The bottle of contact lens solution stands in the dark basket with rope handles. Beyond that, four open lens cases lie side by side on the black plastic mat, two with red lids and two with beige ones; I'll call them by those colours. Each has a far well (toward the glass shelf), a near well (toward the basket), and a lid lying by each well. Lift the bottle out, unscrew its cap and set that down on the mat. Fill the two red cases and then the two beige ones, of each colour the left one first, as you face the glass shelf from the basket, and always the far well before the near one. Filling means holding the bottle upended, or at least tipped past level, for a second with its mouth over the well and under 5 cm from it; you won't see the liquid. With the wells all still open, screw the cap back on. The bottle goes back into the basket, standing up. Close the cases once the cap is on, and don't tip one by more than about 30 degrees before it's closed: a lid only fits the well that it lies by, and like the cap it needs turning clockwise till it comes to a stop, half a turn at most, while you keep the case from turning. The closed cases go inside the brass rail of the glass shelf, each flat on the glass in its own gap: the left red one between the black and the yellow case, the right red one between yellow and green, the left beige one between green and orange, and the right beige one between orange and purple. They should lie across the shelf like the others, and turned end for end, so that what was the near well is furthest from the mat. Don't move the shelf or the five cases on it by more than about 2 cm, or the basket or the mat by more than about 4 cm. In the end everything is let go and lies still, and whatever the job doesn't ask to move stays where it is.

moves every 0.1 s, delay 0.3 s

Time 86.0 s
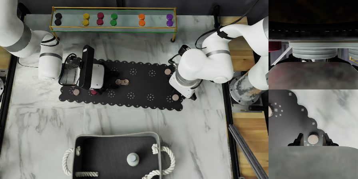C570 R549735331500600500427501568040 L488737347594534499502500600047

R500506500
R500513500
R502517500
R503517500
R503510500500500499480
R503503500500500499480
R500500500500500500486
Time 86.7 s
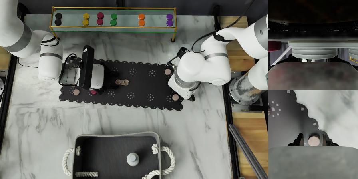C570 R549740331500600500426500568040 L489737347594534499502500600047

R500500500500500500495
R500493500500500500495
R500486501500500500495
R487484504500500501505
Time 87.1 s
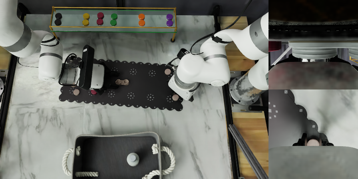C570 R549742331500600500426500568026 L489737347594534499502500600047

R477486507
R460492512
R447498517
R439500519
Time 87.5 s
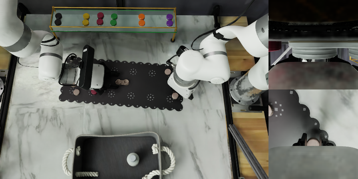C570 R547737332501600500426501567026 L489737347594534499502500600047

R437500520
R436499521
R436499521
R444499518
